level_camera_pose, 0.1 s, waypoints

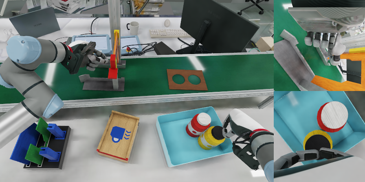R 402 629 244, -24 96 12, 40 -1 92, 0, tips -24 112 198, -22 127 202, -33 93 138, -54 91 136, -77 93 132. L -110 547 534, 93 38 -2, -18 49 85, 0, tips 4 121 187, 7 137 191, 21 107 130, 41 110 127, 63 116 119. Camera 825, 4 83 56, 100 -5 0
R600657311476596512540499592000t500500500i500500500m500500500r500500500l500500500 L472637384593538498482549585000t500500500i500500500m500500500r500500500l500500500

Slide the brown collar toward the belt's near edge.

R600657311476596511541500591000 L472637384592538498482549585000t500499501i500499499
